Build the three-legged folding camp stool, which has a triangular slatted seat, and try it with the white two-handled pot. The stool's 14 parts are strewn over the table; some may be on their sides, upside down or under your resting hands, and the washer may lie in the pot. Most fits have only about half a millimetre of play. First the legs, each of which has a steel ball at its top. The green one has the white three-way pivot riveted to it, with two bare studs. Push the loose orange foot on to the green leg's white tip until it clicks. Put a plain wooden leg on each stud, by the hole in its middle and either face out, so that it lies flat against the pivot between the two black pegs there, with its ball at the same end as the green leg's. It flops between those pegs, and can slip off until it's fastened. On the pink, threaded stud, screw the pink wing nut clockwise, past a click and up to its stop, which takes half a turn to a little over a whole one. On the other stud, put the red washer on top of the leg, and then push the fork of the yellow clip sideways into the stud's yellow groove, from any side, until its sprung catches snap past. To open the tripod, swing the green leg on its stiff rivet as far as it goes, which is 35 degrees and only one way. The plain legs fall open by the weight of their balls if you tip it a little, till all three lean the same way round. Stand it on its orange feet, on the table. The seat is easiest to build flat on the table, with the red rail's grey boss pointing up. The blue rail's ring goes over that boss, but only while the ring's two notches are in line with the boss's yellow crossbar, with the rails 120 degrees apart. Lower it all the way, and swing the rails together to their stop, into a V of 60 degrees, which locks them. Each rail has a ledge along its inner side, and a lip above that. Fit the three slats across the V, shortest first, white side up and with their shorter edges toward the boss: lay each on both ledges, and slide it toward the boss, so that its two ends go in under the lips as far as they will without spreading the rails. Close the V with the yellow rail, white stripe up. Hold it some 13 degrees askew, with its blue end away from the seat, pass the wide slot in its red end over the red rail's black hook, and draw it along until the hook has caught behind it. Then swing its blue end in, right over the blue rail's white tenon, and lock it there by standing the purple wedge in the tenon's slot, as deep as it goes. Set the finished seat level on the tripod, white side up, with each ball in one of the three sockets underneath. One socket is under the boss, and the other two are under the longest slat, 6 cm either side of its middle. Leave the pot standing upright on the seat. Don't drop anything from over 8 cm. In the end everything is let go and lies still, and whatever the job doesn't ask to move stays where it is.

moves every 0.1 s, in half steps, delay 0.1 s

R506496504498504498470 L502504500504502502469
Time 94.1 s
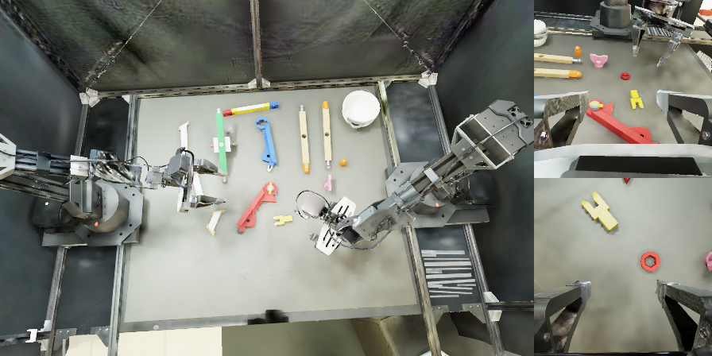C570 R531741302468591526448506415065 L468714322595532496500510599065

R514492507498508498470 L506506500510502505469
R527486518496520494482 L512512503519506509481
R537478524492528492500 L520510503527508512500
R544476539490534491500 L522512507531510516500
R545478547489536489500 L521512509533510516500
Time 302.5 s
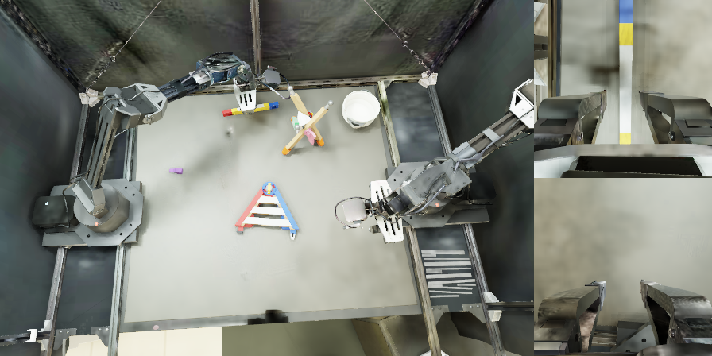C570 R563728301483599497514500401033 L480751405514599503482500598031

L498520496
L498518496
L496514496
L496508496
L496508496
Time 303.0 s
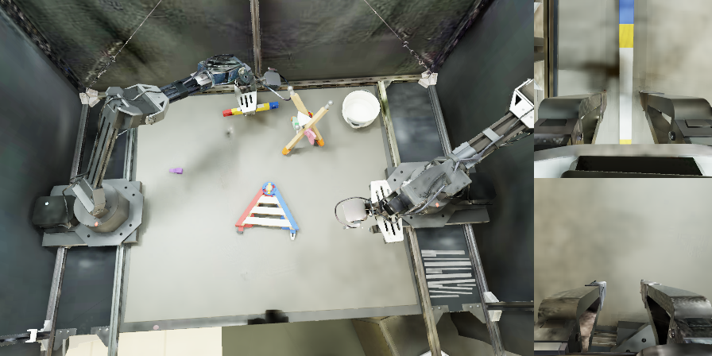C570 R563728301483599497514500401033 L480753405514599503482499598031

L496508496
L496506496
L498504496
L500502498
hold
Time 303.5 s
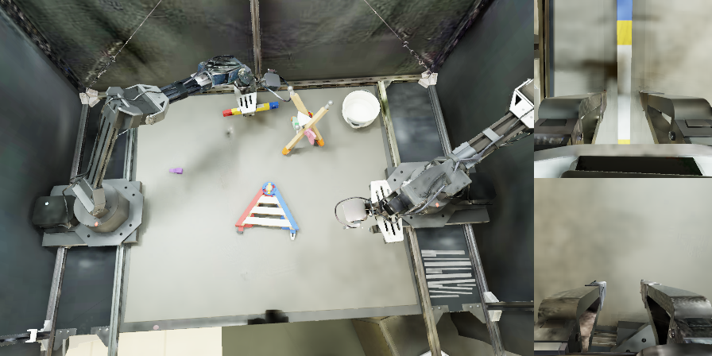C570 R563728301483599497514500401033 L480754405513599502482500598031

hold
hold
L498500500498500500470
L500500500500500500470
L498498502500500500483
L500498502500500500490
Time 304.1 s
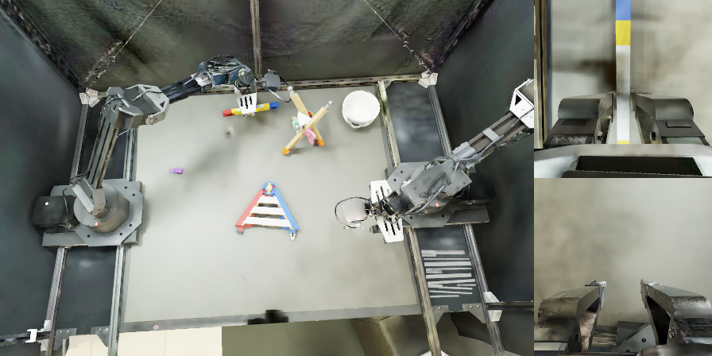C570 R563728301483599497514500401033 L480755404513599502482500598011

L498498502500500500490
L498498502500500500490
L498476504502500498490
L498454504504500496490
L472446494
L449438485504504496490
L457452489504504496490
L451466485504502496490
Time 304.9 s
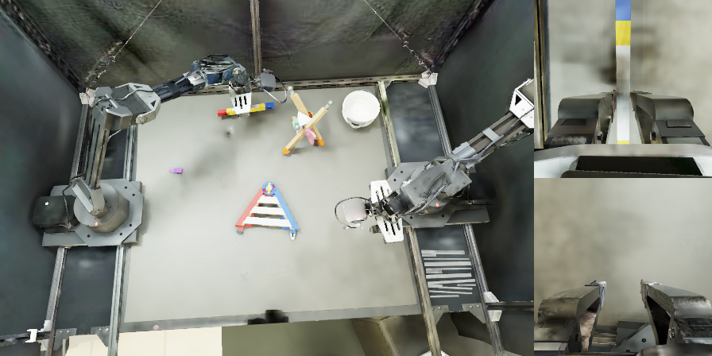C570 R563728301483599497514500401033 L475749401513599502484500599012

L442474472502504496490
L440472468502504496490
L459474453502506496490
L478476439504506496490
L492478431502508496490
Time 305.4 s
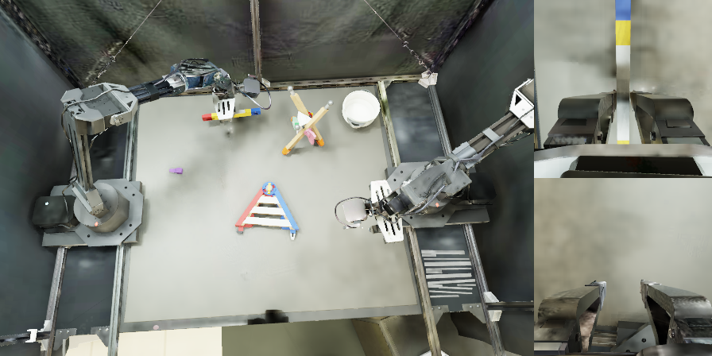C570 R563728301483599497514500401033 L464746393514599502488500599012

L509480424502510498490
L515482421502510498490
L519482417502510498490
L514484441502506498490
L511486443502506498490
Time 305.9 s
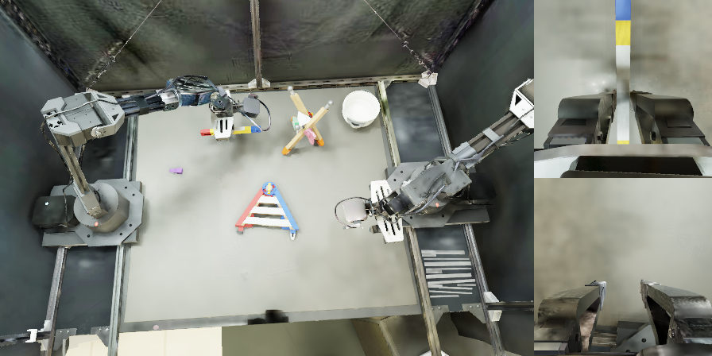C570 R563728301483599497514500401033 L466743377514599501495500600011

L512486437500506498490
L517484423500508498490
L514486439500508498490
L512488441502508498490
L514488435502506498490
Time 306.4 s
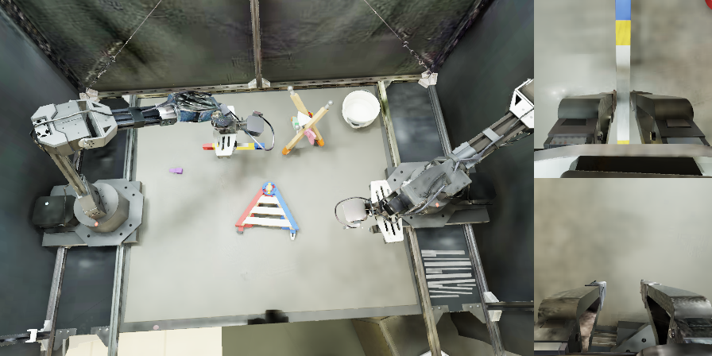C570 R563728301483599497514500401033 L468741363515599500500500600011

L517488421500508498490
L514490439500508498490
L514494441500508498490
L516494437500506498490
L523496421500508498490
